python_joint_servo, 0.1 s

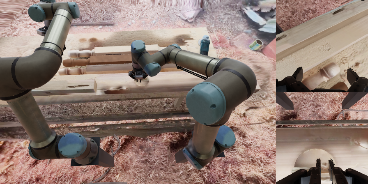R joints 120 -73 104 -121 -90 31, 423 22 120, 0 1 -100, 2 100 1, 18. L joints 89 -64 67 -72 -78 28, 578 547 255, -36 22 -91, 52 85 0, 88. Camera -162 43 1017, 48 -1 -88, -5 -100 -2
right.servo_j([2.086, -1.275, 1.809, -2.114, -1.569, 0.546])
right.gripper.move(0.018)
left.servo_j([1.547, -1.109, 1.175, -1.256, -1.364, 0.496])
left.gripper.move(0.088)

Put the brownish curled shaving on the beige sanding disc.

right.servo_j([2.086, -1.255, 1.822, -2.143, -1.568, 0.545])
right.gripper.move(0.000)
left.gripper.move(0.087)
